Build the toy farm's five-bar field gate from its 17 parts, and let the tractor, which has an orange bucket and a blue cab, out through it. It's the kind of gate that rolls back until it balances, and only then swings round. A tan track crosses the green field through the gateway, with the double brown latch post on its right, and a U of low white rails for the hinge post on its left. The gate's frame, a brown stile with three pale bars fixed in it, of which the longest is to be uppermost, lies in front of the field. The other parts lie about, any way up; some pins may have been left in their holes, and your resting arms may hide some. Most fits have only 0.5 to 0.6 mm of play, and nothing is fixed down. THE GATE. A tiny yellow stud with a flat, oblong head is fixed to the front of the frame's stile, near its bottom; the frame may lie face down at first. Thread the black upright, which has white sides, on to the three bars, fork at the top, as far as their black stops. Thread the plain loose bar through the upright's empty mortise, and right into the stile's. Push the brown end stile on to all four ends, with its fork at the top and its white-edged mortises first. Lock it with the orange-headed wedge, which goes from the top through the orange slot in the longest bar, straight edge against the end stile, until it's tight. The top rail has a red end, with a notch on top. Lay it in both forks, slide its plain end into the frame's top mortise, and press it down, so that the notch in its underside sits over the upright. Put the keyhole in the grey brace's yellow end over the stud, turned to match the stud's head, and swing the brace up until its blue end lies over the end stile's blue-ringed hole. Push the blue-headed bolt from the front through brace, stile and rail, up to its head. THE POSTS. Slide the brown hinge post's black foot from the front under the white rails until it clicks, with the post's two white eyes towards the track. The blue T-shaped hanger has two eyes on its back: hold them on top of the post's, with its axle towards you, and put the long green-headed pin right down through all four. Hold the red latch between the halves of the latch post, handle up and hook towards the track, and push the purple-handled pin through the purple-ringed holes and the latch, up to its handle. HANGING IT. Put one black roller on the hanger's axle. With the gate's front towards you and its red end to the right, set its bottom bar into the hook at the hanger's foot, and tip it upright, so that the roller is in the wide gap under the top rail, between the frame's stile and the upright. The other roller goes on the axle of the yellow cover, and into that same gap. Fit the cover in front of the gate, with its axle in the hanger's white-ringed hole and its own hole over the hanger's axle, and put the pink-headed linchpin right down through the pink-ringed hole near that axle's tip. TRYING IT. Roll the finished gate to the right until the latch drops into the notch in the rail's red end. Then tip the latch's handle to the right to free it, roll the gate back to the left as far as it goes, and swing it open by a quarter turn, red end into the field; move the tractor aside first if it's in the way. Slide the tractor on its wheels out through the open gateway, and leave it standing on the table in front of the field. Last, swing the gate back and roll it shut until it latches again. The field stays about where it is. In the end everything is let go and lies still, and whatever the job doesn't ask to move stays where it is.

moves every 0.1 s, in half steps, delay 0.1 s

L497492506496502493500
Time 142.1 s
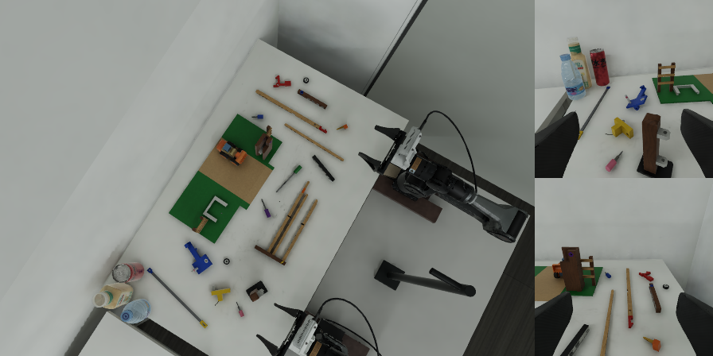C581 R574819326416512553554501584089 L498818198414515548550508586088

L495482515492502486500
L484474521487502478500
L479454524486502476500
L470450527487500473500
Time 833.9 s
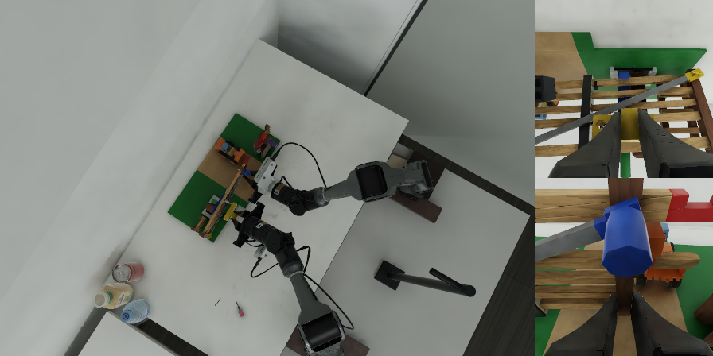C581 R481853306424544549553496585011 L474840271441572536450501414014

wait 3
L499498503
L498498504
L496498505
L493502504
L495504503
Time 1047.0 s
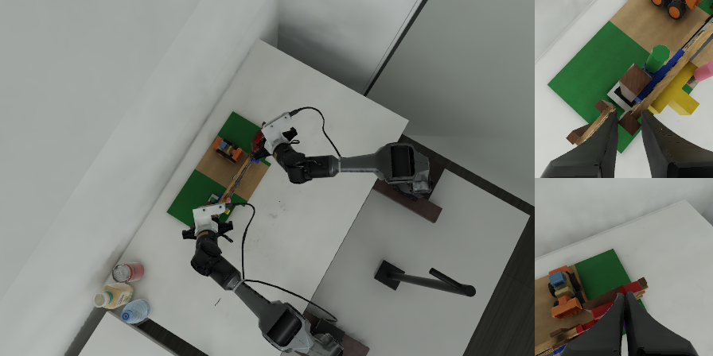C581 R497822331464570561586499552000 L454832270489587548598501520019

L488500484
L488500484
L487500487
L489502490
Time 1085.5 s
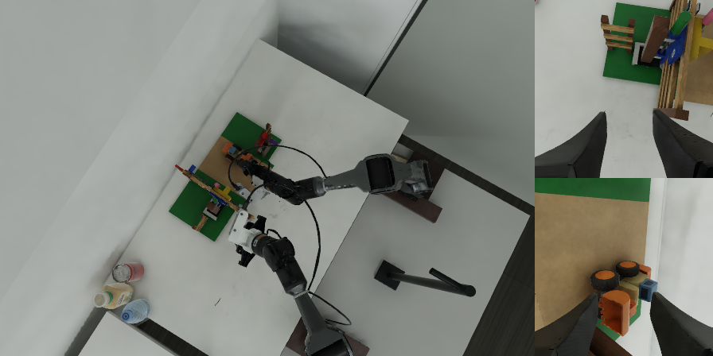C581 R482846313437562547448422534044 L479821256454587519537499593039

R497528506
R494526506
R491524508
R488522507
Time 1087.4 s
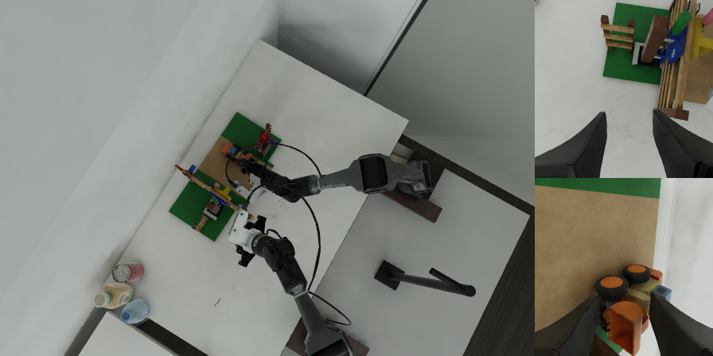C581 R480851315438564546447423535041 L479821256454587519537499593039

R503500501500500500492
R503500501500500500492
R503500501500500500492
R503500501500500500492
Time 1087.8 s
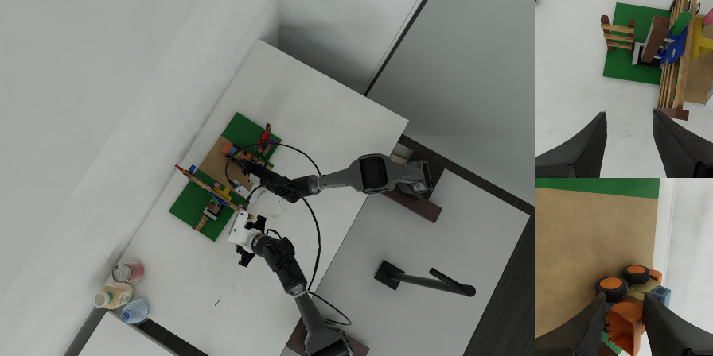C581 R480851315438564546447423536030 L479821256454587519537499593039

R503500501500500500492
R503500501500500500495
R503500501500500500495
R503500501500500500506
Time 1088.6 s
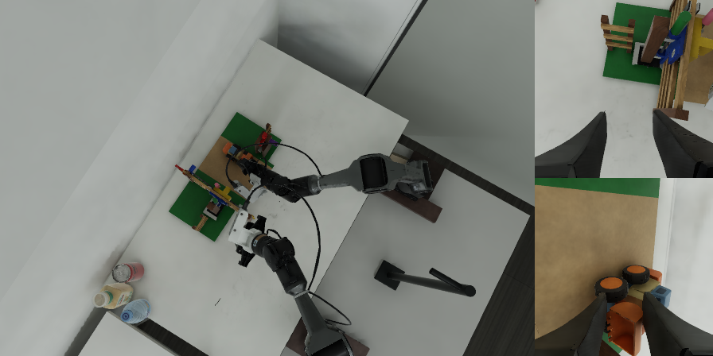C581 R480851315438563546447423536029 L479821256454587519537499593039

R510500494
R522498487502500499500
R529498478
R531500477
R527498475
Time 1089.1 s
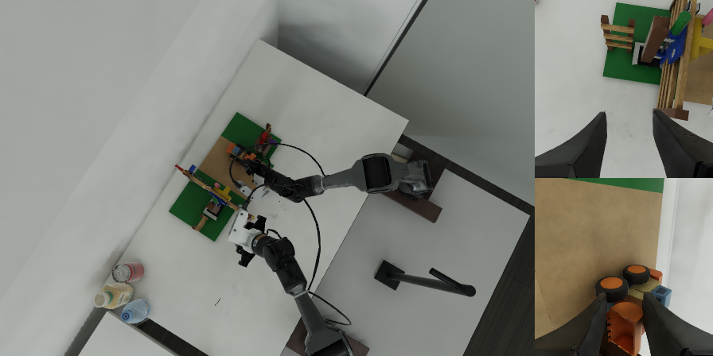C581 R483851315439564547447423536029 L479821256454587519537499593039

R517498485
R514498489
R516498491
R517498490
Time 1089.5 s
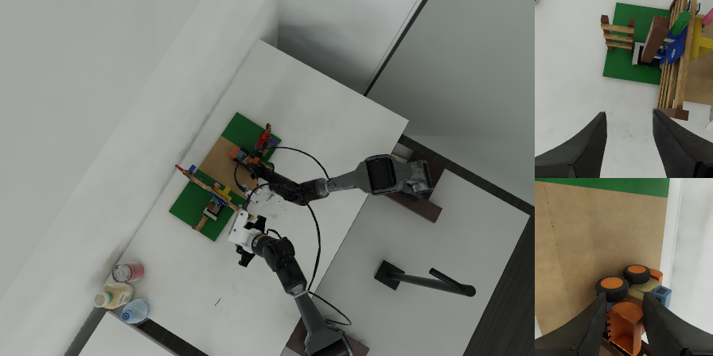C581 R487852312438564546447423536029 L479821256454587519537499593039

R517498490
R516498491
R515498494
R510498497
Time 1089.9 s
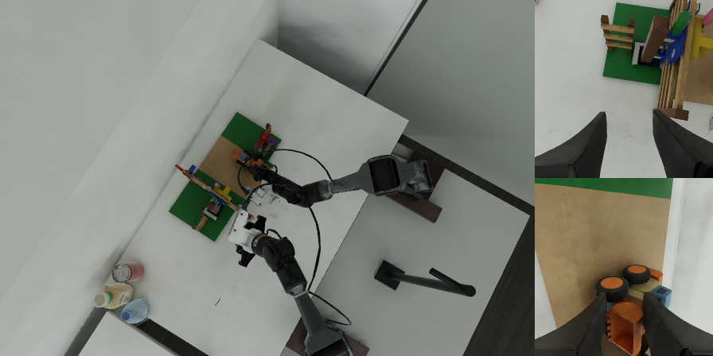C581 R489852310438564545447423536029 L479821256454587519537499593039

R506498499
R504498502
R504498502
hold
hold
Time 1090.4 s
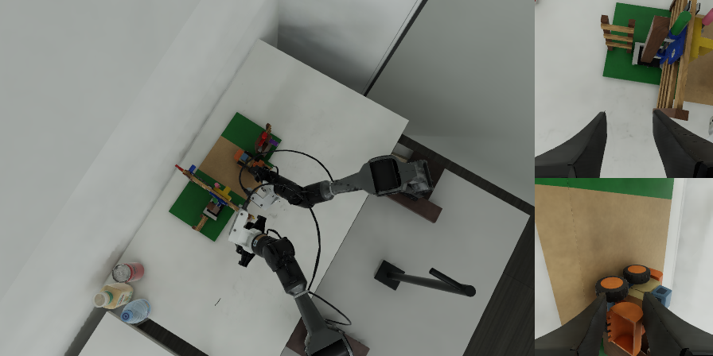C581 R490852309438564545447423536029 L479821256454587519537499593039

hold
hold
hold
hold
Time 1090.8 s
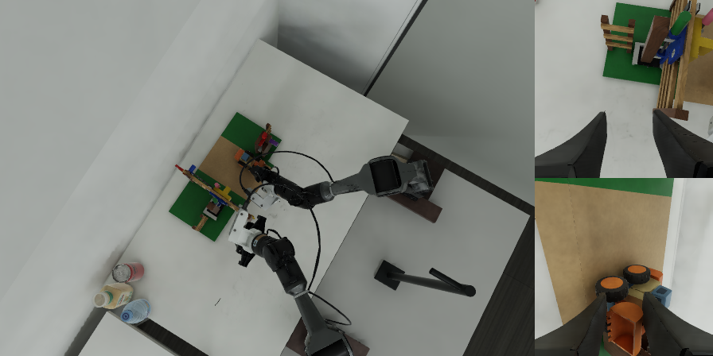C581 R491851309439564547447423536029 L479821256454587519537499593039

hold
hold
R513500490
R527502482
R535502477502498503500
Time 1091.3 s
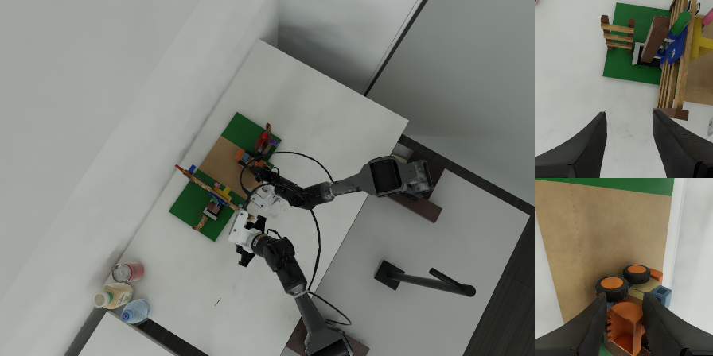C581 R492851309439563547447423535029 L479821256454587519537499593039

R535502477503498505500
R536504479506498510500
R538506478509500516500
R537506480509500516500
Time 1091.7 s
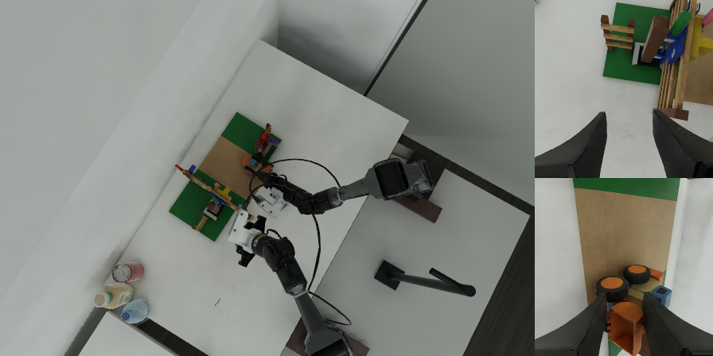C581 R497852304436561547449420533029 L479821256454587519537499593039

R537504483508502514500
R540502486504502507500
R545502490503504501500
R545502490497504490500
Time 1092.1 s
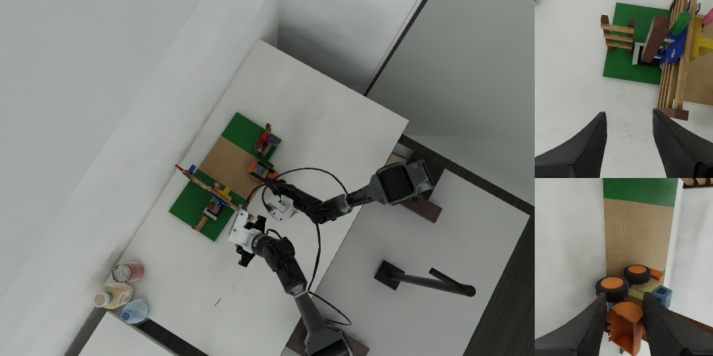C581 R503853299431556547453417530029 L479821256454587519537499593039

R542502489493504483500
R546504491493506483500
R552506490496506486500
R554510485498506489500
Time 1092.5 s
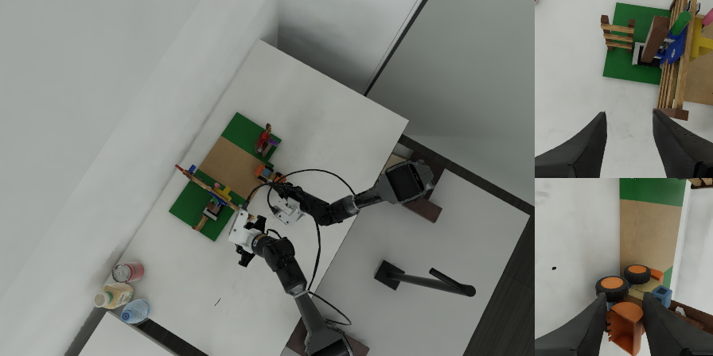C581 R509852296435561545449421533029 L479821256454587519537499593039

R552510486500506493500
R539510496502506496500
R535510500503506498500
R532510500503506498500
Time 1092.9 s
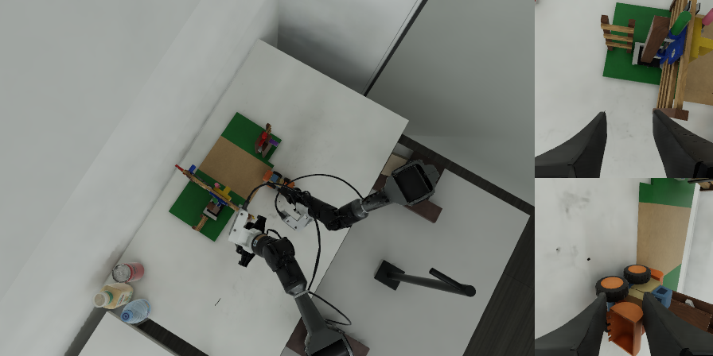C581 R515852292436563544447423535029 L479821256454587519537499593039

R531508501503506498500
R529508502505506497500
R523508507504506495500
R521510508504506495500
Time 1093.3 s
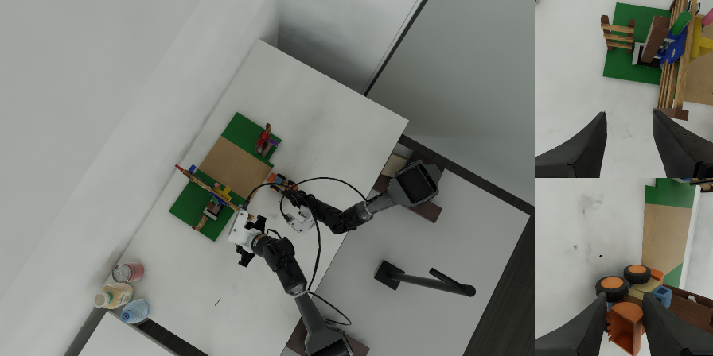C581 R518852290436563543447423535029 L479821256454587519537499593039

R523510507505506497500
R525512506505506497500
R525510506505506497500
R520510511505506497500
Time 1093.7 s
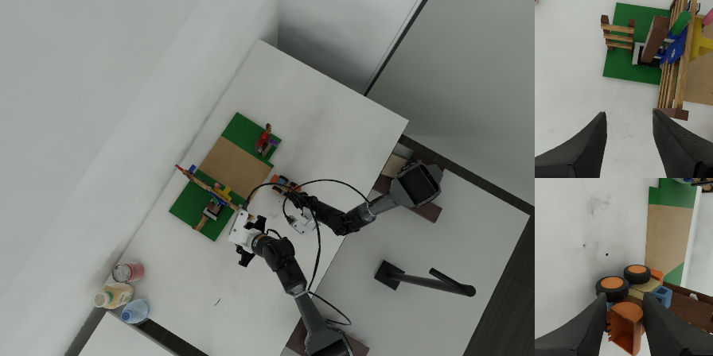C581 R520852289436563543447423535029 L479821256454587519537499593039

R515510514505506497500
R512510516505506497500
R512510516507506496500
R512510516507506496500
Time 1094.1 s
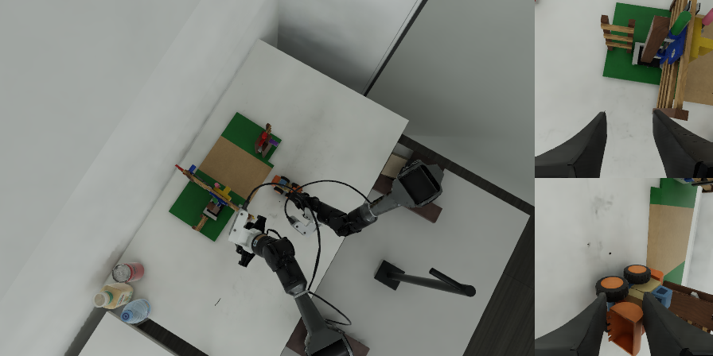C581 R521852288436563543448423536029 L479821256454587519537499593039

R512510516507506496500
R510510513504504495500
R507510508
R503508505
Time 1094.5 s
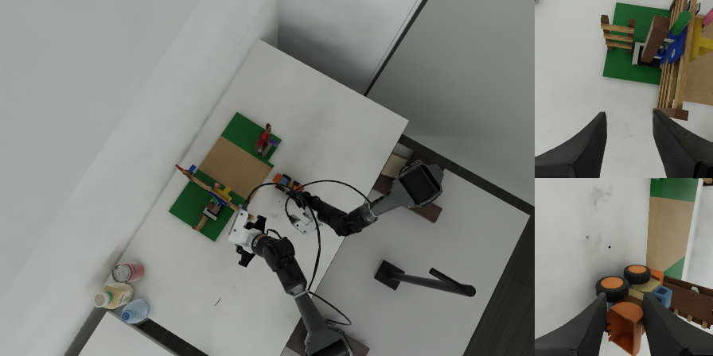C581 R522852290437563545448422536029 L479821256454587519537499593039

R502506503
R501504502
hold
hold
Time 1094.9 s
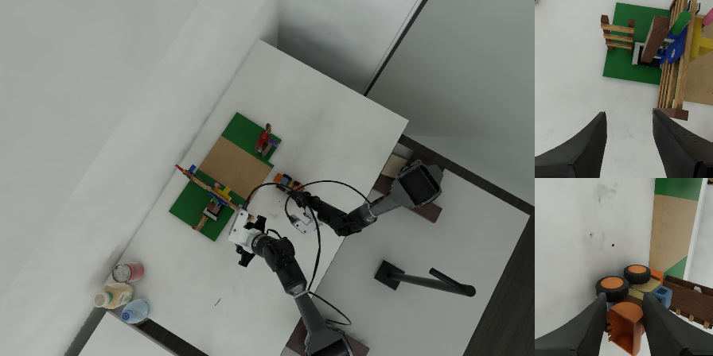C581 R523853290438563546447423535029 L479821256454587519537499593039

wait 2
R500500500500500500518
R500500500500500500518
R500500500500500500510
hold
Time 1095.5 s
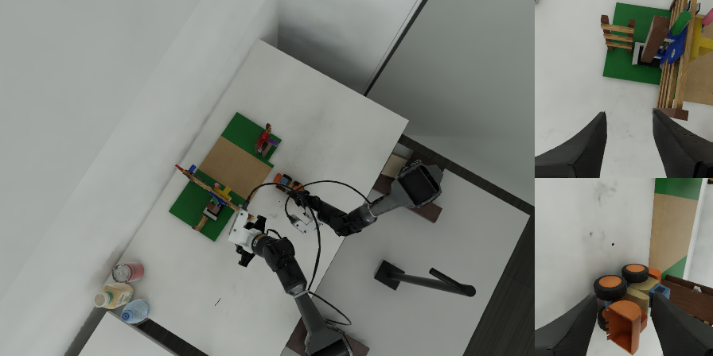C581 R523853290438563546447423535046 L479821256454587519537499593039

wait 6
R509490492
R520480483502498499500
R529470478
R533464478
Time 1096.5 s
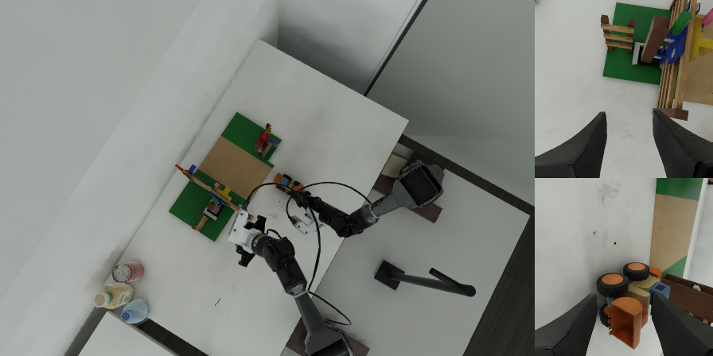C581 R524851289438563546446423534046 L479821256454587519537499593039

R530462512496510498500 L514498515
R525462546494520494500 L526498533498502501500
R526468573490530492500 L539498551
R531476584489534490500 L547496560
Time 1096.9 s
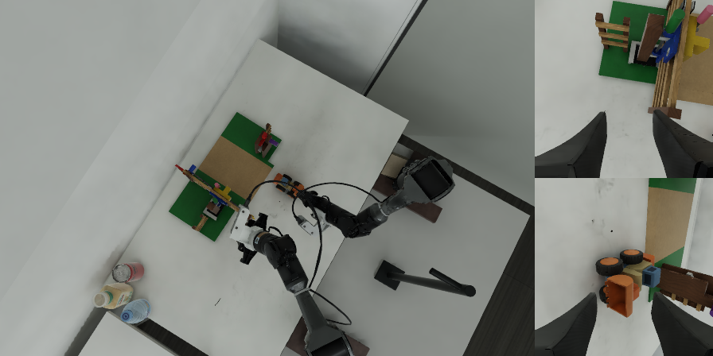C581 R529846290442565548447424538046 L481821259455587519537499593039

R526484568489528493500 L541494550499502503500
R530488566486528492500 L526502536
R535492568483530491500 L512510528
R531494556486524492500 L502510520499502503500
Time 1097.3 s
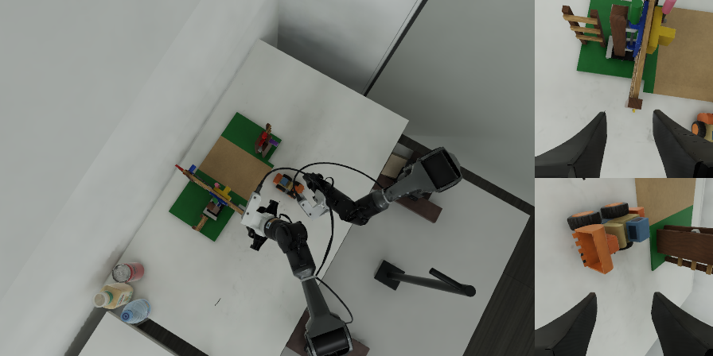C581 R534842302454571554452430552046 L487823267455587520538499592039

R537496555484526493500 L500504512
R542498556480528493500 L500494507
R532500542484522496500 L499490505
R535500540479524496500 L499490503
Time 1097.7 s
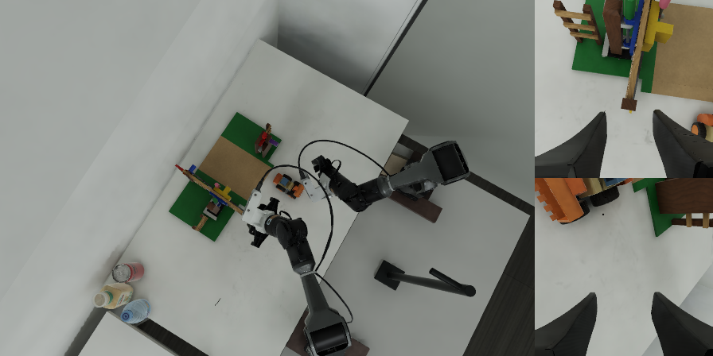C581 R541840312467577555460436566046 L487825269455587519538499592039

R540498541476526498500 L499490503
R550498545469530499500 L499490503
R552498541467532503500 L499492503
R547498533465532507500 L499492503
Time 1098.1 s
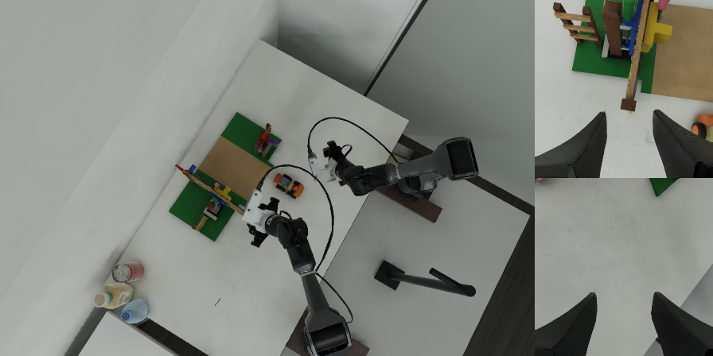C581 R550839320479584549472446579046 L487824269455587519539500592039

R543496526464532510500 L500494500
R536496518464530514500 L500496500
R529494513466528518500
R521490508468528524500
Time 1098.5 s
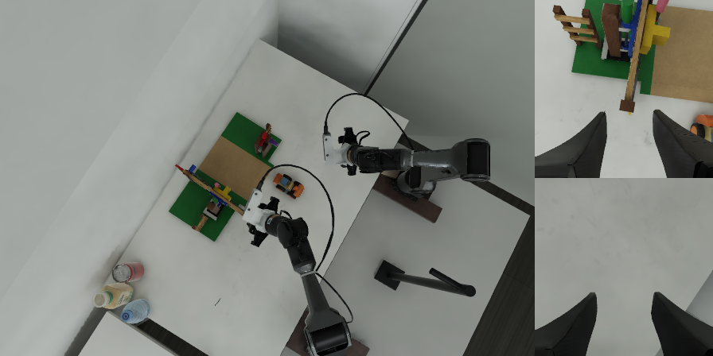C581 R559837325486591539489460591046 L487824269454587520539500592039

R514486508469528530500
R507482508472528535500
R500478507474528539500
R489472509478526541500
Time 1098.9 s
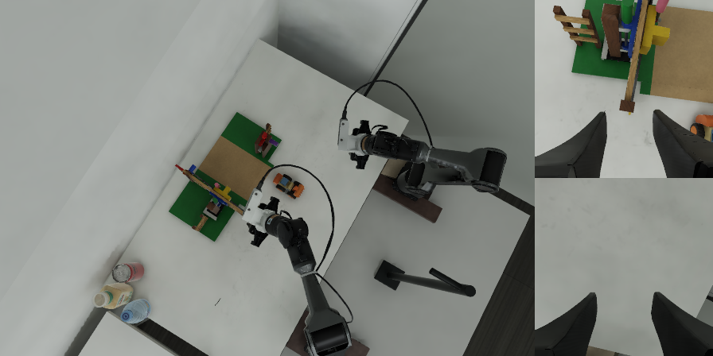C581 R567835327483595526509475596046 L487824269454587520539500592039

R481472511482522541500
R477476511488518535500
R473478513493514532500
R470478516495514531500
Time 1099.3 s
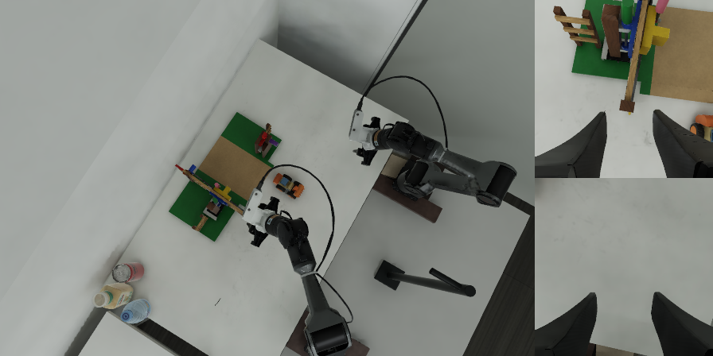C581 R571831327472594518526489596046 L487824269454587520539499592039

R469478518497514530500
R468480517497512527500
R467478519499512526500
R468476521500514528500
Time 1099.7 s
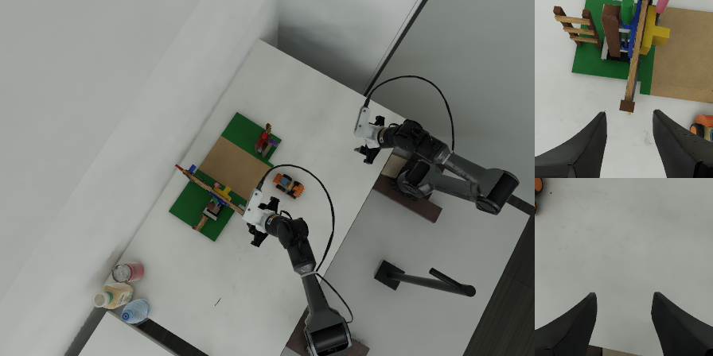C581 R571829327466592517531494595046 L487824269454587520539499592039

R467480519501512525500
R466486518501508521500
R466488518501506518500
R466488518503506517500
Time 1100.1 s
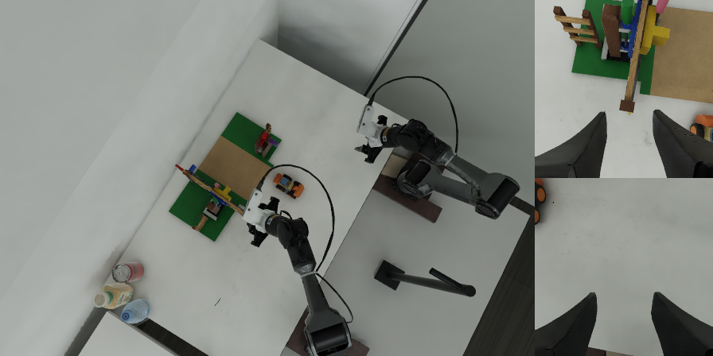C581 R571828327462591518534496594046 L487824269454587520539499592039

R466490518502506515500
R466490518502506515500
R467490519502506515500
R472490519505506513500
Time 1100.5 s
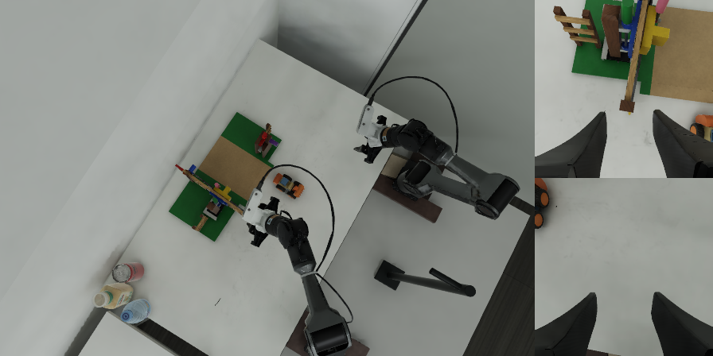C581 R570828327460590517535498594046 L487824269454587520539499592039

R480490517505504509500
R488492512504502507500
R494496506
R496496505
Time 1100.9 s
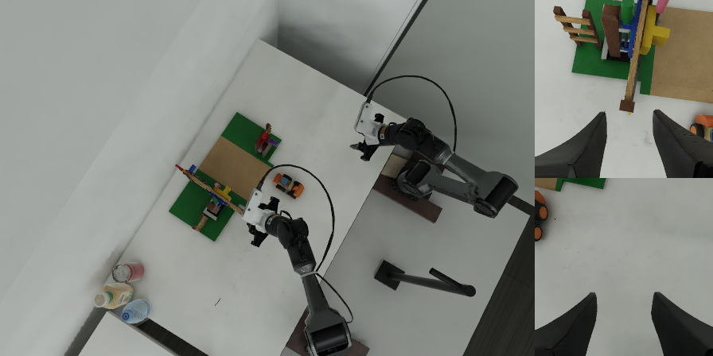C581 R568827329457588519537498593046 L487824269454587520539499592039

hold
hold
hold
hold
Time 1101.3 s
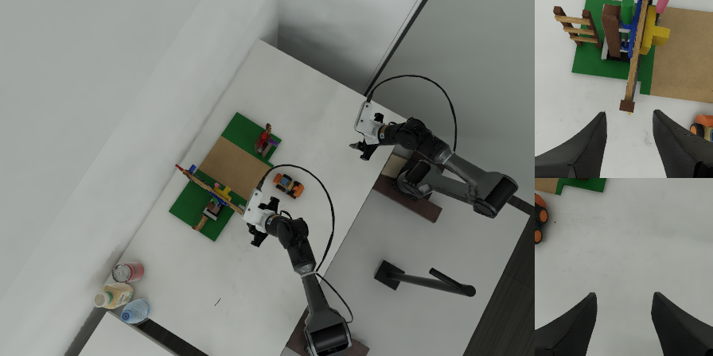C581 R567827329456588519537498593046 L487824269454587520539499592039

L493512500498498501495
L488522500496498500495
L488522500496498500495
L488532500
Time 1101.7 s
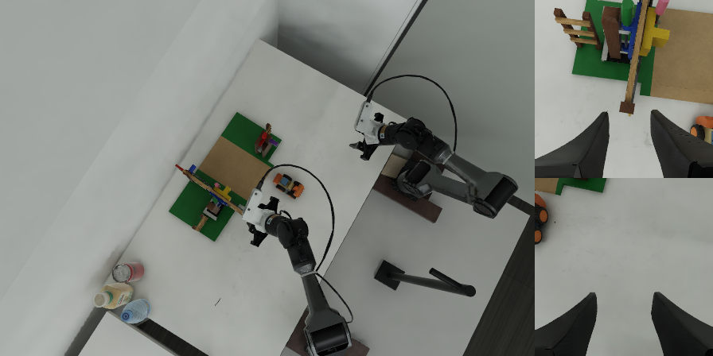C581 R567827329456588519537498593046 L487824269454586520539500592035

L489534502
L488534500
L489530497
L489528497
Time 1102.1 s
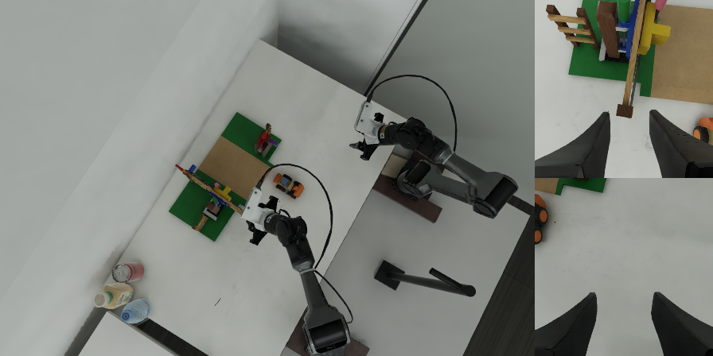C581 R567827329456588519537498593046 L486827271454586520540501592033

L489528497
L489530497
L489530497
L491524496
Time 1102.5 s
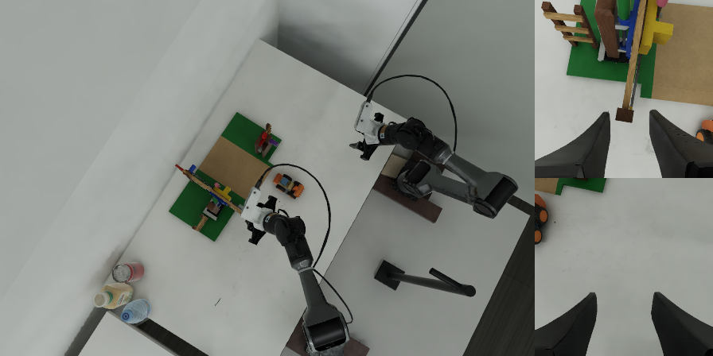C581 R567827329456588519537498593046 L485829271454586520540501592033

L492518495
L493514492
L493514492
L494512494497498499495
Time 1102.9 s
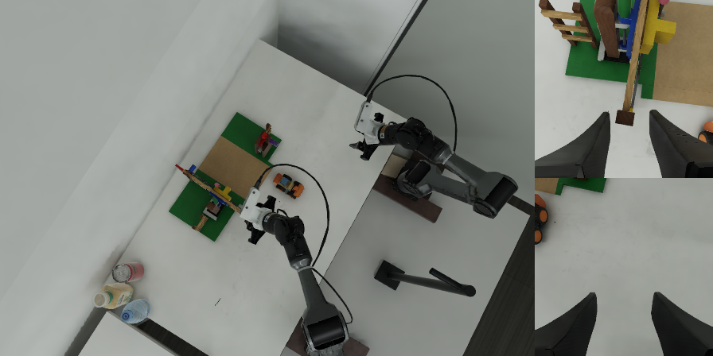C581 R567827329456588519537498593046 L485831271454587519540501592033

L496508498497500499495
L499504498497500499495
L500500500500500500495
L500498500500500500495
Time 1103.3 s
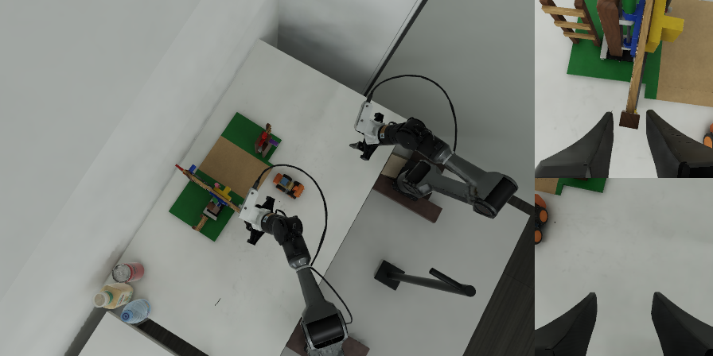C581 R567827329456588519537498593046 L484832270454587518539502592026

L500498500500500500495
L500498500500500500495
L500498500500500500495
L500498500500500500495
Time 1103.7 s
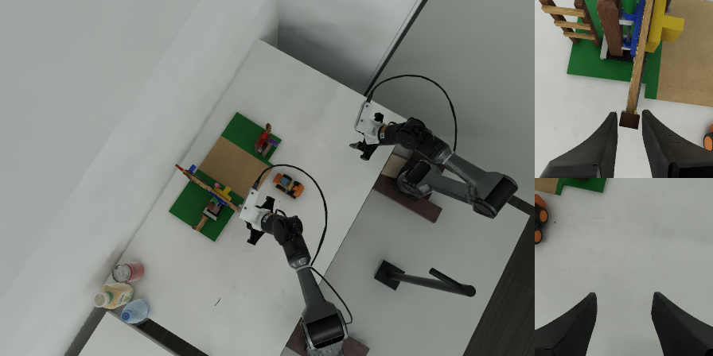C581 R567827329456588519537498593046 L484832270454587518539502592019

L500498500500500500495
L500498500500500500495
L500498500500500500495
L500498500500500500508
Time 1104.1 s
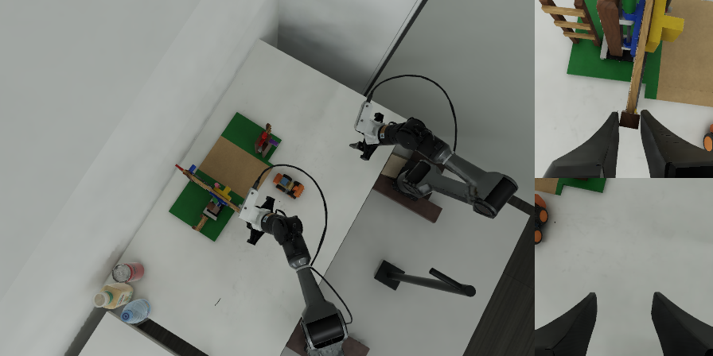C581 R567827329456588519537498593046 L484832270454587518539502592017

hold
hold
hold
L498498492502506499500
L496498486504510500500
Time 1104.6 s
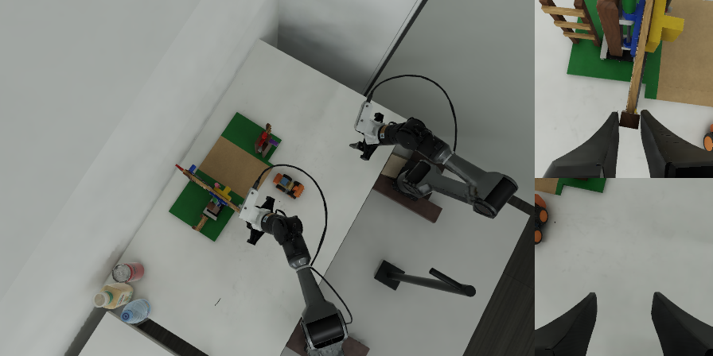C581 R567827329456588519537498593046 L484832270454587518539502592018

L489500474506516499500
L482500466504520500500
L476498463502522499500
L472500461502522499500
